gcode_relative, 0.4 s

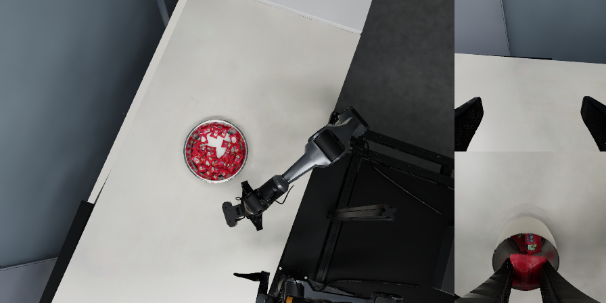R 221 85 86, 0 2 -100, 62 -79 -1, 26. L 190 335 339, 92 12 -37, 13 -99 -1, 100. Camera 282 164 1463, 6 -16 -98, -93 -35 0

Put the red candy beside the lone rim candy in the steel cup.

T1 G91 G1 X-0.2 Y0.3 Z-6.1 A-0.7 B0.3 C0.0 S40.7
